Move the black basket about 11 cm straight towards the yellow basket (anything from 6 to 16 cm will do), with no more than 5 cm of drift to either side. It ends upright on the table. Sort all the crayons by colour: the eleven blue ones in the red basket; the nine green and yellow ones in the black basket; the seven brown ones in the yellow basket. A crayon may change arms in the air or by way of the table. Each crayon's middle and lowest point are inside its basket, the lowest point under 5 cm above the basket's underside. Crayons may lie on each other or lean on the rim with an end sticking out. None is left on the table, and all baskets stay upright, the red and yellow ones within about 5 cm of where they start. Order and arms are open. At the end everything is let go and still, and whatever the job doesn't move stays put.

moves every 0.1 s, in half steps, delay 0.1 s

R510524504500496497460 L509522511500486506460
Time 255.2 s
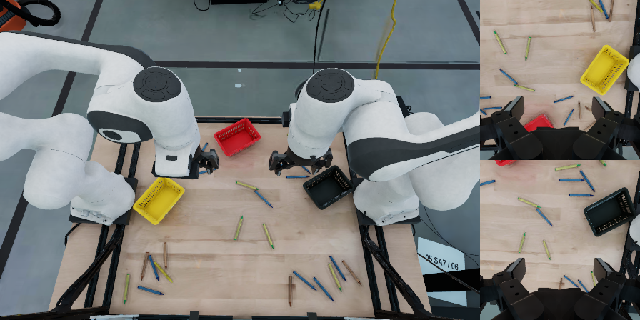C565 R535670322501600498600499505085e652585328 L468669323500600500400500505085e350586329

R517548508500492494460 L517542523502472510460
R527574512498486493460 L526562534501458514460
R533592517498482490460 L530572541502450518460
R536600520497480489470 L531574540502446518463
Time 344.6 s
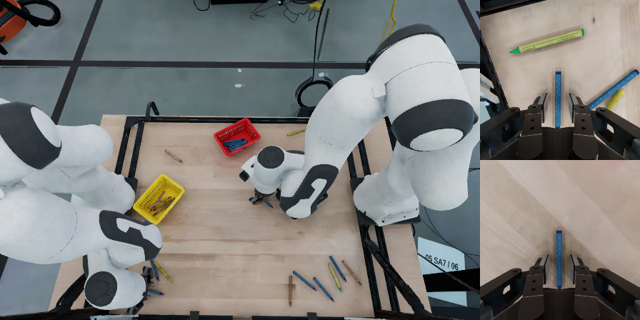C565 R519751332500600500572500569027e572591327 L424751253500600501524500597028e405588293

hold
hold
hold
hold
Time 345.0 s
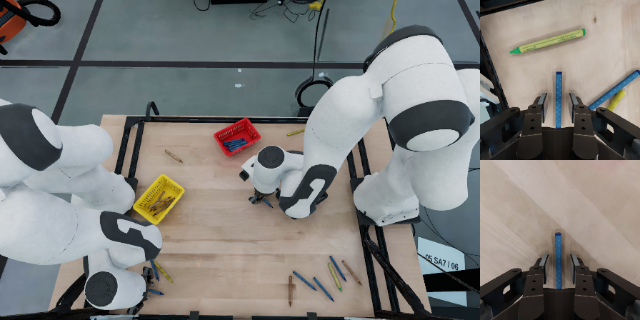C565 R519751332500600500573500569027e571591327 L424751253500600500524500597028e406588293

hold
hold
R501498501500500500473
R501498501500500500473
R501498501500500500477
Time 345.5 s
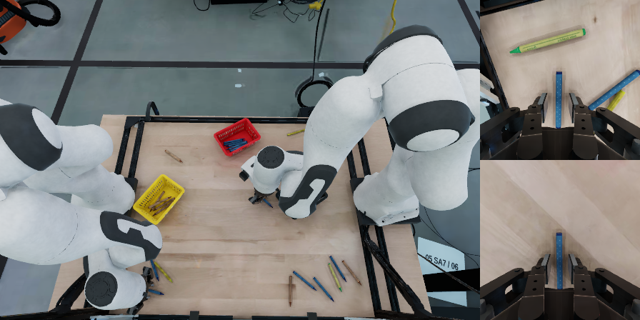C565 R519751332500600500573500569013e571591327 L424751253500600500524500597028e406588293

R501498501500500500487
R501486501500500500493
R500472503500500500493
R495454517500492500493
R490436532500486497493
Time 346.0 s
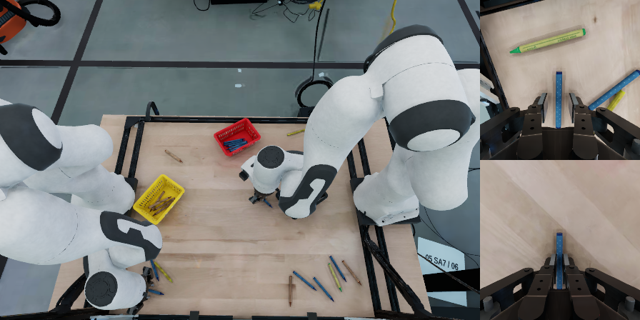C565 R518750332499600500572501569007e573590327 L424751253500600500524500597028e406588293

R484434553498476496493
R478436572498470493493
R474446585498464493493
R473454589498460493493
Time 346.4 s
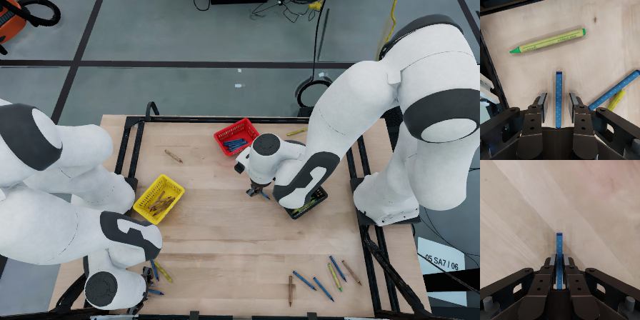C565 R514742340500600498563501578007e577587330 L424751253500600500524500597028e406588293

R473462586498458493493
R471464582498456493493
R471466579497454492493
R469466578497454492493
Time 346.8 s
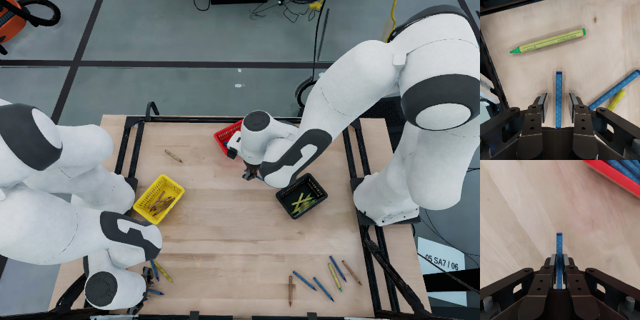C565 R509737352502600497546502589007e579587335 L424751253500600500524500597028e406588293

R469468578497452492493
R468470579498452490493
R467478581498452490493
R465484582498452490493
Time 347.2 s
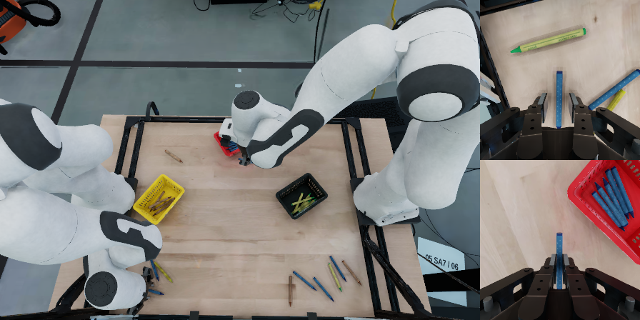C565 R504731364504600495524503597007e579587339 L424751253500600500524500597028e406588293

R463494585497454492493
R464500587495454490493
R463506588495456490493
R461510589495456490493
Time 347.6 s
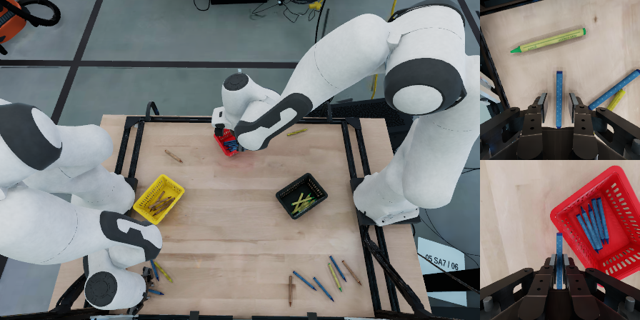C565 R499729376507600494502506600007e576590344 L424751253500600500524500597028e406588293

R464526584497460492493
R468540576497460492493
R481564550498468490493
R491582530500474492493
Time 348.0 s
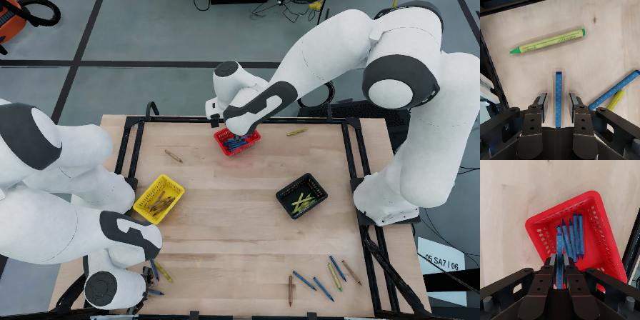C565 R495734387509599492482509598007e570596350 L424750253500600500524500597028e405588293

R498580514500484492493
R499572507503490494493
R496546510503494497514
R495522512504496498511
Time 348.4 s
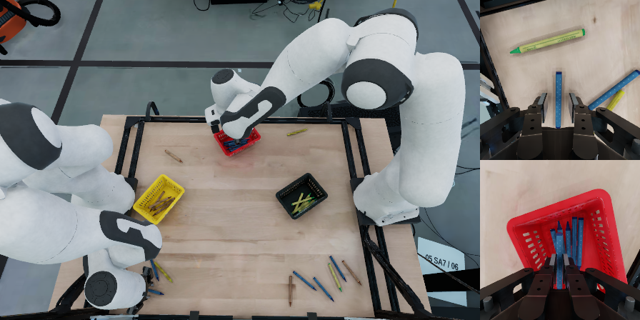C565 R495744386512599491479511597008e565601353 L424750253500600500524500597028e405588293

R493494513504496498510
R495474514
R495452514
R499432513
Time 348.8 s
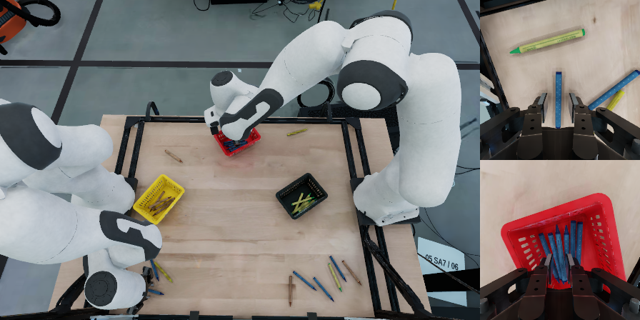C565 R493743387511599492478511597017e565601353 L424750253500600500524500597028e405588293

R505416510504498496500
R506408508504498496500
R510428507504498496500
R514452505503498494500
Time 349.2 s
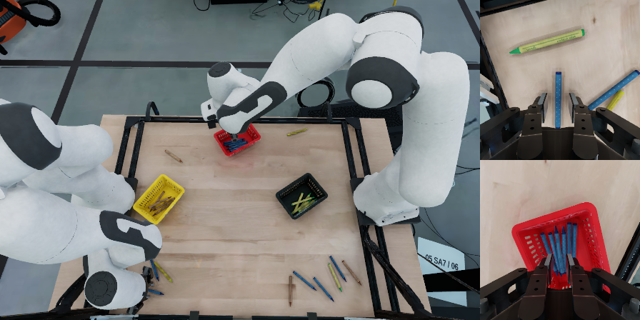C565 R491733388510599492478510597017e568598352 L424750253500600501524500597028e405588293

R517476505504498493500
R519490503504498493500
R519494503504498493500
R519494503504498493500
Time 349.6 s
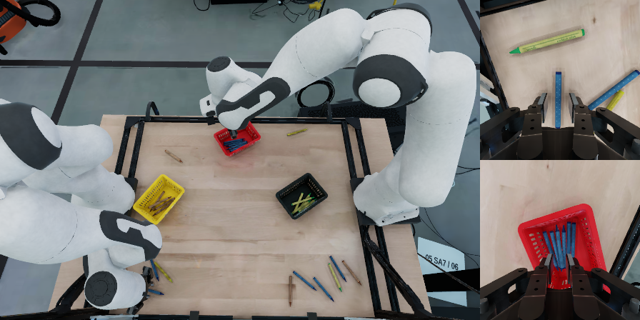C565 R492731388510599492477510597017e570596351 L424750253500600501524500597028e405588293

R514494502503500494500
R510494501
R506494500
R503494500
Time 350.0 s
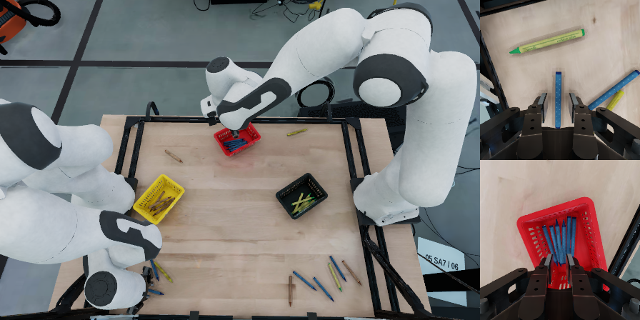C565 R493731389513599493477510597017e570596351 L424750253500600501524500597028e405588293

R501496499
hold
hold
hold
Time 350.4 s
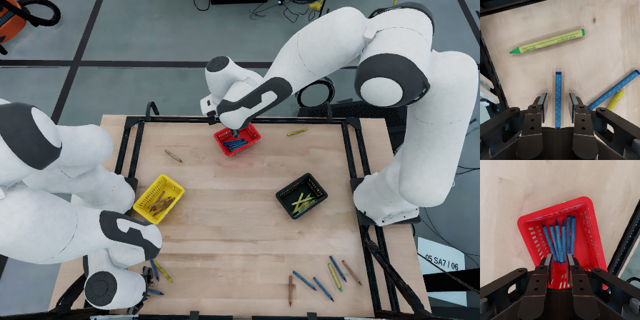C565 R494730389513599493477510597017e570596351 L424750253500600501524500597028e405588293

hold
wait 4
R503502470501504501510 L501500499500500500472
R506504440501508501510 L501500499500500500472
R506504435503508503507 L501500499500502500475
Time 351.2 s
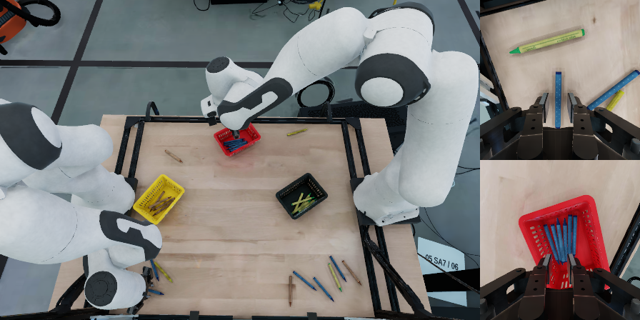C565 R494730386514599493479510597028e571595350 L424750253500600501524500597016e405588293

R506504419503510503500 L501500499500502500484
R508504415504512504500 L501500499500500500492
R509504410504514504500 L500500500500500500493
R510504406504516504500 L500490500500500500493
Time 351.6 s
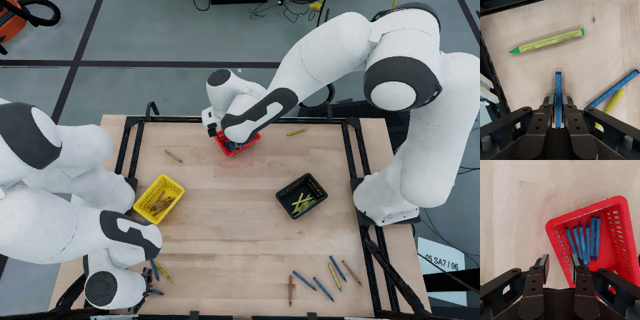C565 R496731372513599493485509598028e572593345 L424750253500600501524499597007e405588294

R513504403504516504500 L500482500
R513502406503516506500 L500474500
R514504407505518507500 L506462517500498500493
R516504406505518507500 L513452533499494501493
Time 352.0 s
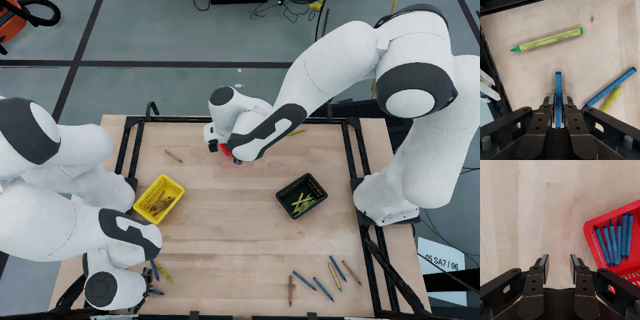C565 R498732360513599494491507599028e574591341 L425748253500600501525499597007e404586297

R516504409503520506500 L516448550499492501493
R519504406503520506500 L524450571500490503493
R519502406503520506500 L529456584501488501493
R519502409503520506500 L529462586501488501493
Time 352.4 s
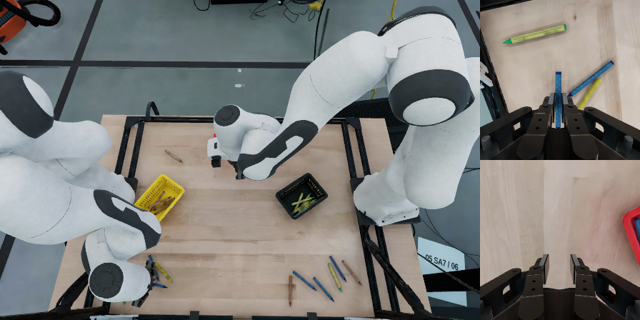C565 R501733346512599496500504600028e576588336 L429742261498600502520499598008e401582306

R520502407502520507500 L529466589501488501493
R523502407502522507500 L529468586500488503493
R523504410502522507500 L531470585500486503493
R527504408500522506500 L533470585499486501493
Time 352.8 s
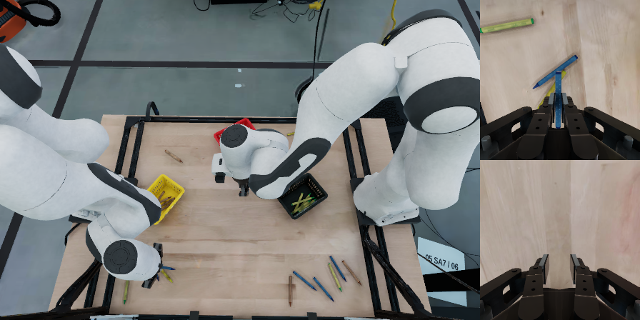C565 R505734330510599497510502600028e578587331 L436738275496600503514497599008e396579315

R530502408500522506500 L535468586500484500493
R530502411500522506500 L533470585501484501493
R533502411500522506500 L535468586501484501493
R536502411500524506500 L536468588501486501493
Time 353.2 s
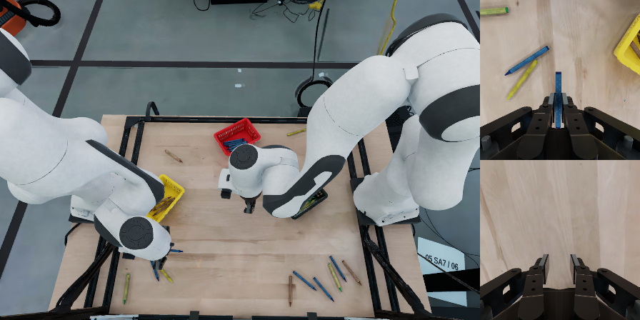C565 R510735319509600498517501598028e580585327 L440735286493600504506496600008e392578321

R536502413500522506500 L536470585501486501493
R540502415500524506500 L538476586501486501493
R543502415499524507500 L538482586503486500493
R543502417499522507500 L536486585503486500493
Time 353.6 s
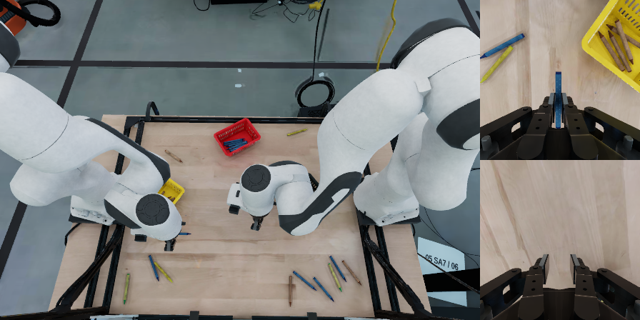C565 R517736306508600498527500596028e583584323 L446731298491600505499495600008e388578326

R547500419499522507500 L538490586504486501493
R549500420500524506500 L541494586503486503493
R548500421500524506500 L546496583503486503493
R552500423500522506500 L550498584504486501493
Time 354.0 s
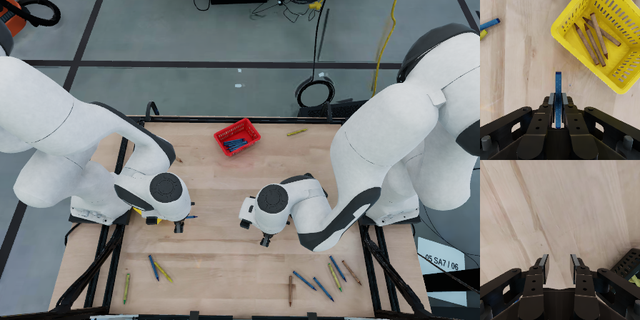C565 R525737295507600499536499593028e585583319 L451730311489599505491494599008e387578329

R553500424499522507500 L552500585506486503493
R553500427499520507500 L550504584507486504493
R556500427500520506500 L551508587506486505493
R558500428500520506500 L552510588506486505493
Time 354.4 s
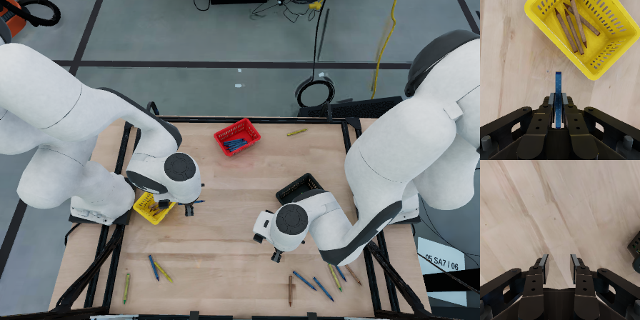C565 R534738284505600499545498589028e588583316 L457728323488599506483492598008e389578330

R556500430500520506500 L552512588506486505493
R558502431499520507500 L553512590507486504493
R561502431499520507500 L553512590509486505493
R559502432499518507500 L552512588509486505493
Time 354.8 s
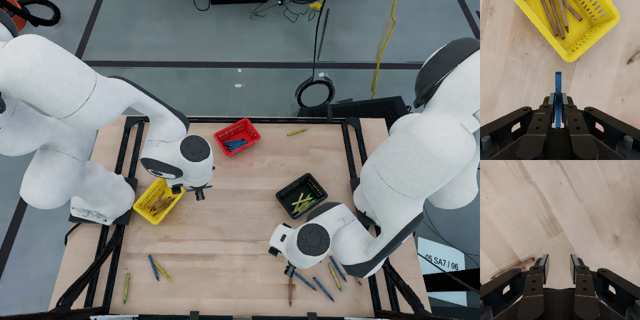C565 R544739274504600499554498584028e591582312 L463728336486599507475490596008e395578331

R561500434500518506500 L552514591507486507493
R562500432500518506500 L554514592509486505493
R561500434500516506500 L552516591509486505493
R561502434497516506500 L552516594509488505493
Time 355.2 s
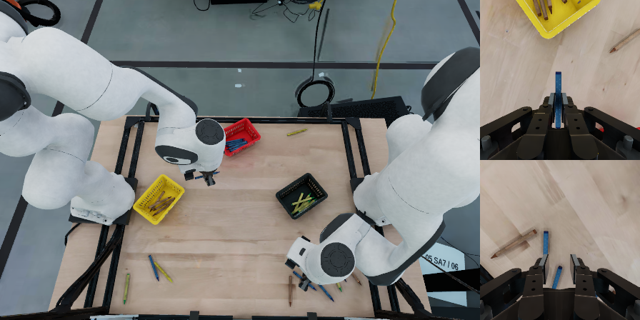C565 R555740264503600501560497580028e594582308 L470728348484598508467487594008e401579332

R561502434497516506500 L554516595509488505493
R557504438497514506500 L554516592509488505493
R544514449499512504500 L554516592507488507493
R532524459497510503500 L555518594507488507493
